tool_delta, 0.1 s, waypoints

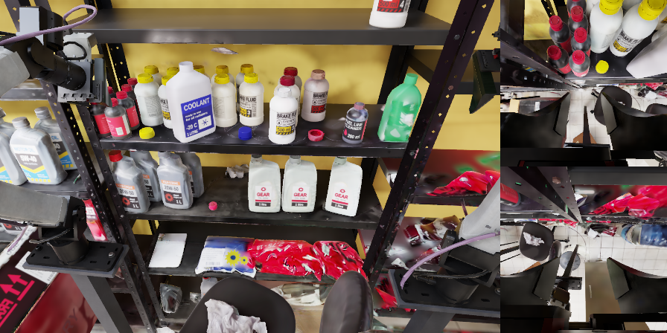R 523 278 593, 3 82 57, 100 0 -6, 87. L -388 308 705, 7 56 82, 100 0 -8, 56. Camera 460, -1 59 81, 100 1 0

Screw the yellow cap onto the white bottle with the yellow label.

R516439515507523496500 L492517522511513494499
